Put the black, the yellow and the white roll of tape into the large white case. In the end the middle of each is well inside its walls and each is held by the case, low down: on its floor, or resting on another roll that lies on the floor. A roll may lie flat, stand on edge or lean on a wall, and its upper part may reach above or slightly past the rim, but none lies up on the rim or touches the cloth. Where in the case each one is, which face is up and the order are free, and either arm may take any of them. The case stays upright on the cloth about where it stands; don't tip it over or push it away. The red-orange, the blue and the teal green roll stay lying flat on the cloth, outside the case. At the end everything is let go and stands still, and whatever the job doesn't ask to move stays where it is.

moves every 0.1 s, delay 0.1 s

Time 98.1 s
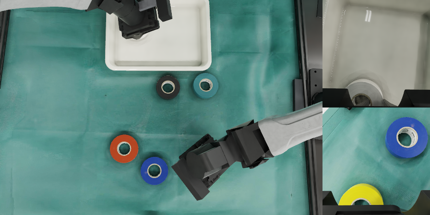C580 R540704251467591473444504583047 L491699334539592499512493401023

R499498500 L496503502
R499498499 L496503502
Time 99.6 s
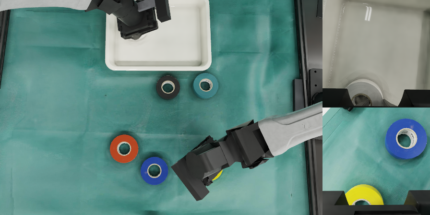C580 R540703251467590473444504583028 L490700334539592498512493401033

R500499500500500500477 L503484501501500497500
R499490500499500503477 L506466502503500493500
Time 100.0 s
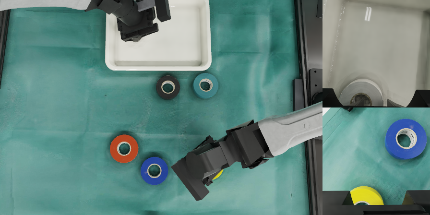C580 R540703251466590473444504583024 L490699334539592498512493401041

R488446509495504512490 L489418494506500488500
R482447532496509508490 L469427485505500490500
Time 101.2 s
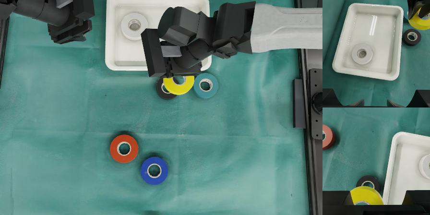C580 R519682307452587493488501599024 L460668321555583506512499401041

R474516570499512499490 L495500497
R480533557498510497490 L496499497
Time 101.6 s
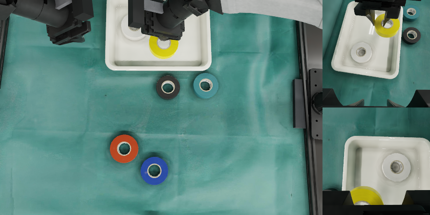C580 R512687330453588501504501600024 L460669320554584505512499401041

R494543509497500496490
R497529501498499498490
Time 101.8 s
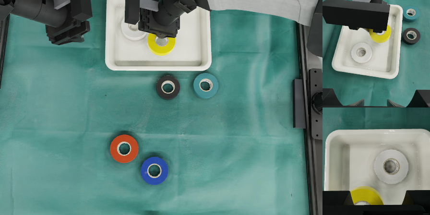C580 R511695334456590501507502600024 L459668320555584506512499401041

R497521500
R499516499
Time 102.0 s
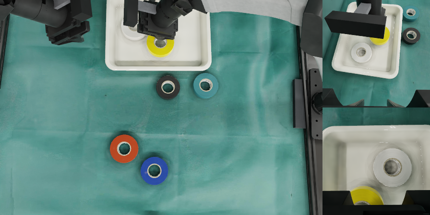C580 R510698334456590501507502600024 L459668320555584506512499401041

R503516497498498497490
R505517496497498496490
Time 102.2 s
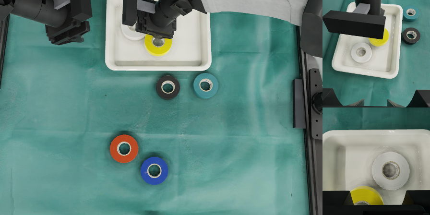C580 R509697335454589502507501600024 L459668320555584506512499401041

R504517497497498496490
R504515497497499497490
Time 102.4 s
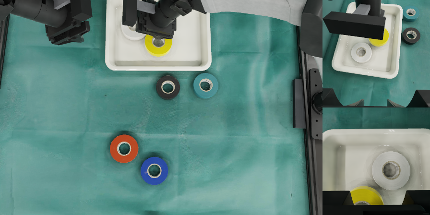C580 R509698334455589501507502600024 L459668320555584506512499401041

R502512497498499498490
R501508498
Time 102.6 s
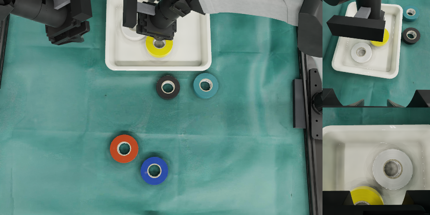C580 R510700334456590501506502600024 L459668320555584506512499401041

R501506498
R501504498
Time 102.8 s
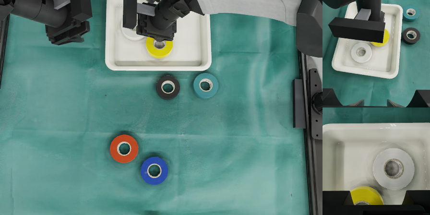C580 R510701334457590500506503600024 L459668320555584506512499401041

R501503499
R501502500
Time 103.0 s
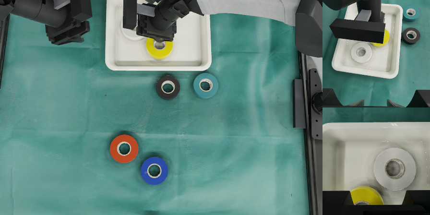C580 R510701334457590499506503600024 L459668320555584506512499401041

R501502500
R502502500
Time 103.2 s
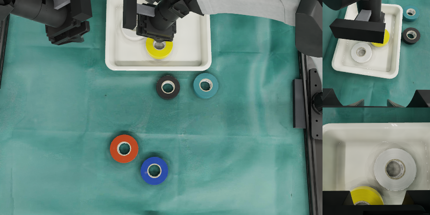C580 R510701334457590499506503600024 L459668320555584506512499401041

R502502500
R502502500
R502502500
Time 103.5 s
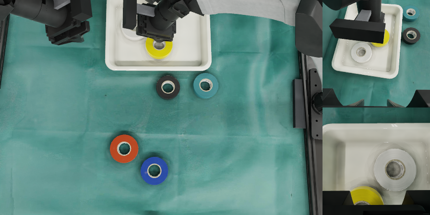C580 R510701334457590499505503600024 L459668320555584506512499401041

R502502500
R501501500
hold
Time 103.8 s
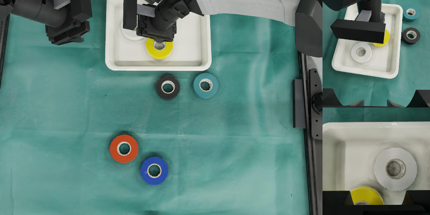C580 R510702334457590499505504600024 L459668320555584506512499401041

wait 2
R500499500500500500518
R500499500500500500518
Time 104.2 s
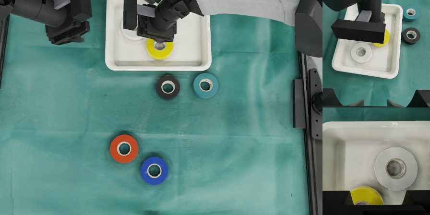C580 R510702334457590499505504600024 L459668320555584506512499401041

R498490501501500502517
R497480502502500504500
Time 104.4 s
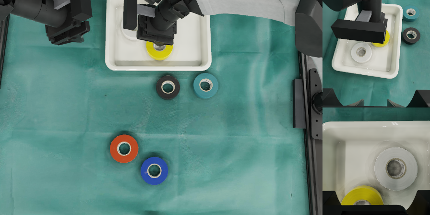C580 R510702334457590499506504600042 L459668320555584506512499401041

R495459500503500507500
R492437499504499509500
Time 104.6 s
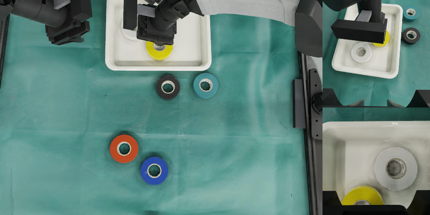C580 R510702333457590499506504600041 L459668320555584506512499401041

R499429475503498509500
R499426455504497511500
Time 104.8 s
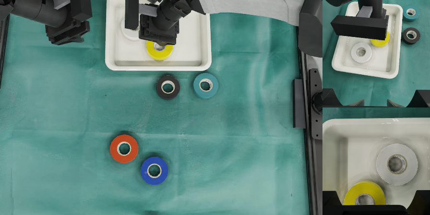C580 R512698333458591498506504600041 L459668320555584506512499401041

R509447432503497509500
R520475418501497504500
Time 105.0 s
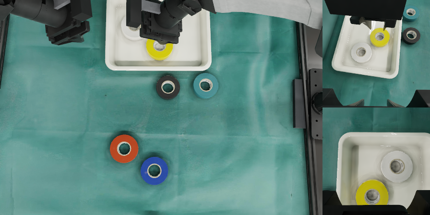C580 R512687326453588499503502600041 L459668320555584506512499401041

R527498419499499500500
R530504427499501499500
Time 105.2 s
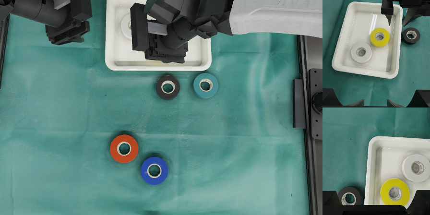C580 R515685311451587496498503600041 L459668320555584506512499401041

R523498446
R516490459501503503500
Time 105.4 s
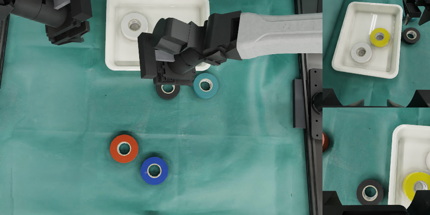C580 R520689299455589493495505600041 L459668320555584506512499401041

R506486480502504504500
R503486493502504504500
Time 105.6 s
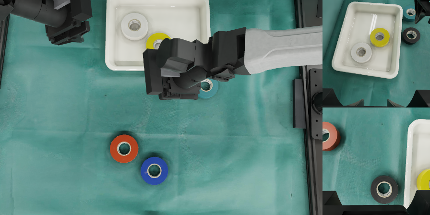C580 R523689293455589493495506600041 L459668320555584506512499401041

R500486499503504504500
R500486500503503504500
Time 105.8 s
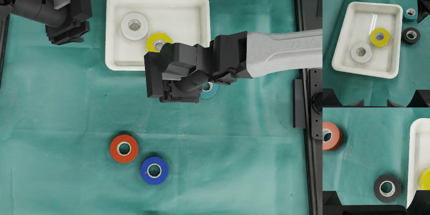C580 R523689292455589494497505600041 L459668320555584506512499401041

R500485499502502504500
R500485498502502504500
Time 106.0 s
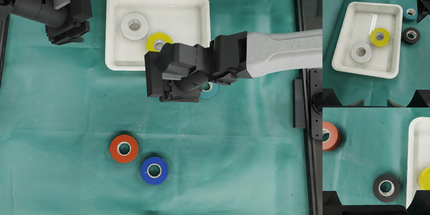C580 R523689292455589495498505600041 L459668320555584506512499401041

R499487498502501504500
R500493499
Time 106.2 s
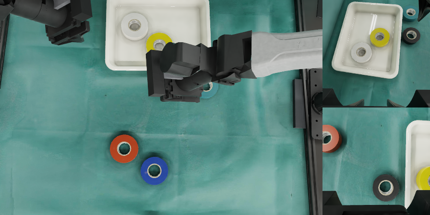C580 R523687292453588496498504600041 L459668320555584506512499401041

hold
R501502500
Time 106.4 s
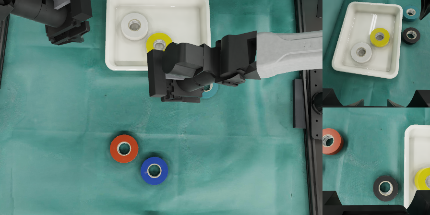C580 R523686291451587497499503600041 L459668320555584506512499401041

hold
hold
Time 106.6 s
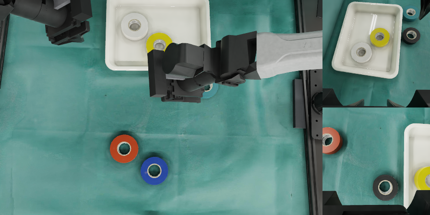C580 R523686292451587497499503600041 L459668320555584506512499401041

hold
R493508500
R486515500499500502500
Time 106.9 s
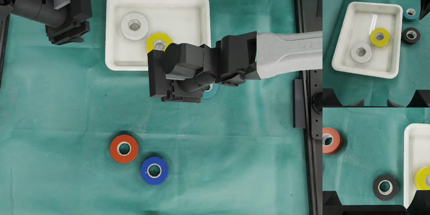C580 R523686292451587497499503600041 L459668320555584506512499401041

R482525499
R485537499
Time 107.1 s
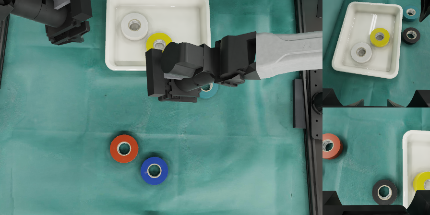C580 R519686292447585498499502600041 L459668320555584506512499401041

R494543498499500493500
R499541498499499492500
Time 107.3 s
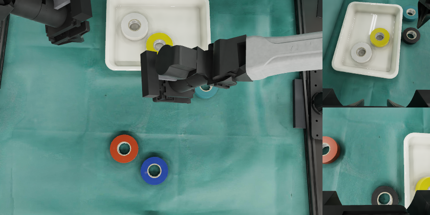C580 R516690292447585498499502600041 L459668320555584506512499401041

R503535498499499492500
R505532499499499492500
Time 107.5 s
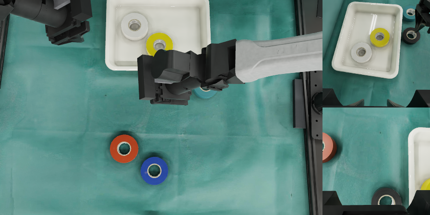C580 R516695292449586497499503600041 L459668320555584506512499401041

R505528499499499493500
R505525499499500493500
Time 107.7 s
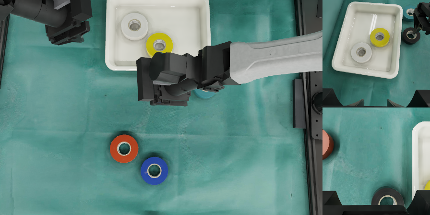C580 R517698292452587497499503600041 L459668320555584506512499401041

R504520499499500495500
R503516499500500496500
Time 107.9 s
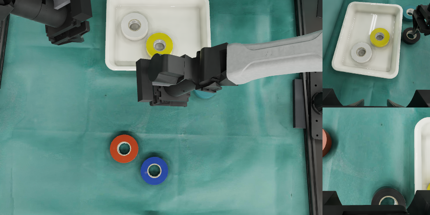C580 R517700292453588497499503600041 L459668320555584506512499401041

R503514499499499496500
R503514499499499496500
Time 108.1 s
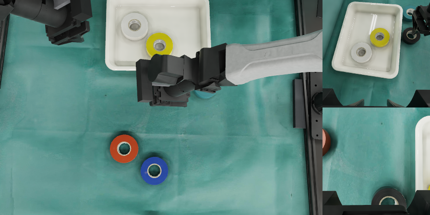C580 R517700292453588497499503600041 L459668320555584506512499401041

R503514499499499496500
R503514500500500496500
R502511500500500497500
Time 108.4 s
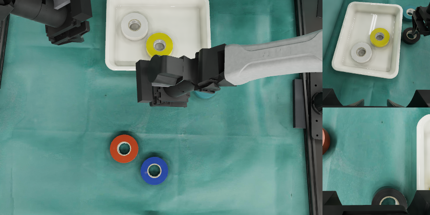C580 R517701291454589497499503600041 L459668320555584506512499401041

R501505500
hold
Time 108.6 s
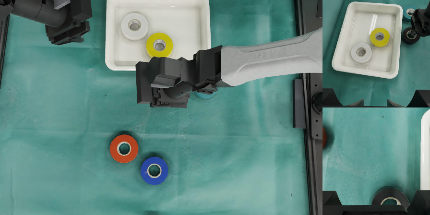C580 R518703291456590497499503600041 L459668320555584506512499401041

hold
hold
R499499500500500500460
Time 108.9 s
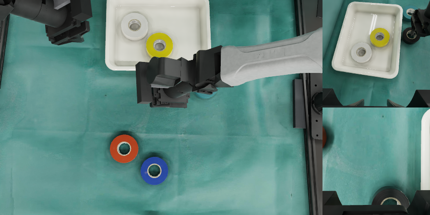C580 R518703291456590497499503600041 L459668320555584506512499401041

R499499500500500500460
R499499500500500500475
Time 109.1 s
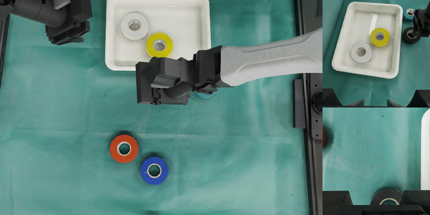C580 R518703291456590497499503600022 L459668320555584506512499401041

R499498500500500500483
R498490498500500503483
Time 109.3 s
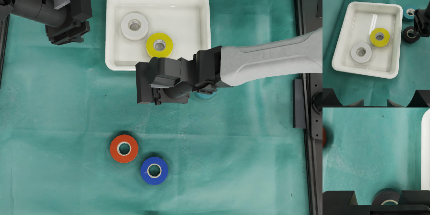C580 R518703291456590497499503600018 L459668320555584506512499401041

R497481495500500505483
R494460499500501509490
R491439502500502512490
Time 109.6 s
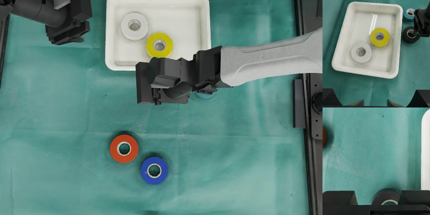C580 R518703291457590497499503600018 L459668320555584506512499401041

R493430529501506512490
R492430555501510511490
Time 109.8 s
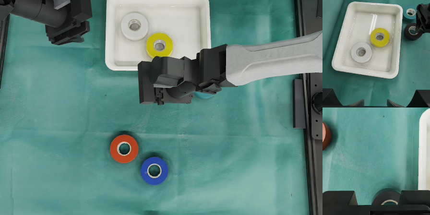C580 R520698291456590497500503600018 L459668320555584506512499401041

R498447577501512508490
R505464587501512506490
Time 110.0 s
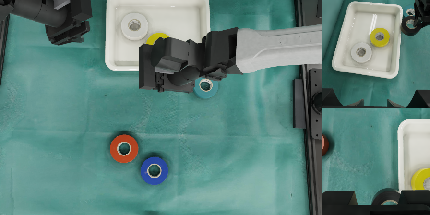C580 R519690300454589500507503600018 L459668320555584506512499401041

R510480583501509505490
R510489579501507504490
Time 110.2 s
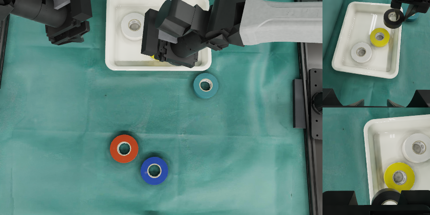C580 R522687315455589505516502599018 L459668320555584506512499401041

R507510564500505502490
R505531552500503500490
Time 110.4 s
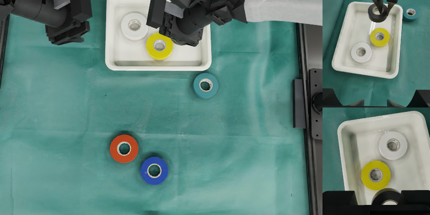C580 R524686328454588509523502597018 L459668320555584506512499401041

R502538528499500499490
R501534511498498498490
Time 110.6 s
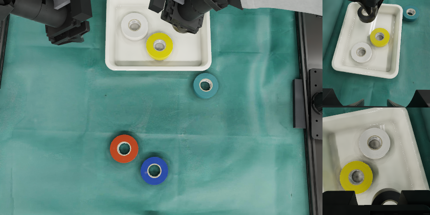C580 R525692337455589511527502596018 L459668320555584506512499401041

R502524500497497499490
R502519499497498499490
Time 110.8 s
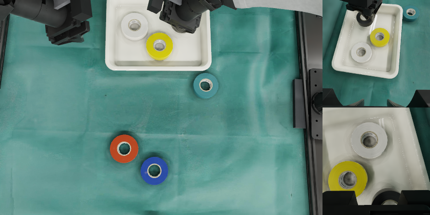C580 R525698338457589510526502596018 L459668320555584506512499401041

R503512498
R503506499
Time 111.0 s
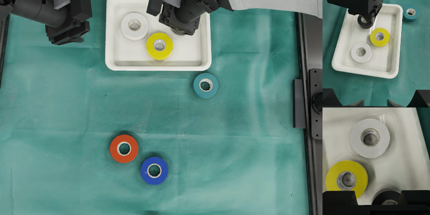C580 R525700338457590509526503597018 L459668320555584506512499401041

R502502499
R502502499
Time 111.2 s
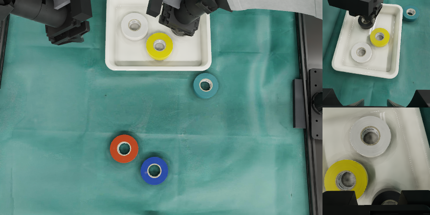C580 R525701338458590509526503597018 L459668320555584506512499401041

R502502499
R502502499
R502501499
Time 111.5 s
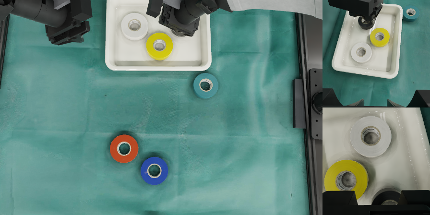C580 R525701337458590508525503597018 L459668320555584506512499401041

hold
R500498502
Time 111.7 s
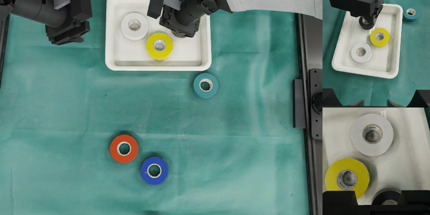C580 R525702337458590507525504597018 L459668320555584506512499401041

R501498502
R500498502
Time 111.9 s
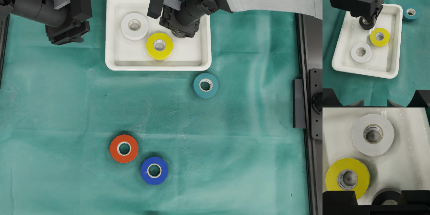C580 R525702337457590507524504597018 L459668320555584506512499401041

R500498502
R500497501
